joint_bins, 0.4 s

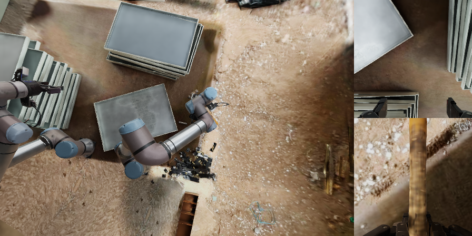R joints 49 -61 88 -117 -90 -94, 581 -571 95, 0 0 -100, -81 59 0, 27. L joints 71 -125 112 -102 -82 -15, 376 295 410, 45 -1 -89, 2 100 0, 88. Camera 283 -453 1211, 13 4 -99, 28 -96 0

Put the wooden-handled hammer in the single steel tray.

162 110 156 119 128 138 0 128 128 128 128 128 128 255
